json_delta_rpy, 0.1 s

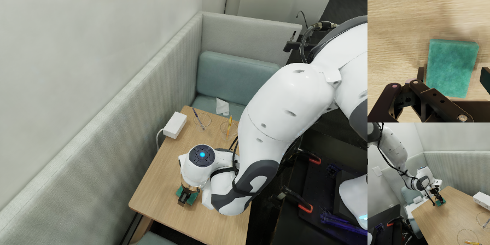R 499 228 24, 7 -3 -100, -8 100 -3, 76. Camera 392 491 801, 32 -57 -76, -84 -54 5

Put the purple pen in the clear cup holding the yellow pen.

{"arm": {"position": {"x": 9.4, "y": -17.2, "z": 11.2}, "rotation": {"roll": 0.1, "pitch": 0.1, "yaw": -0.7}, "grip": 0.45}}
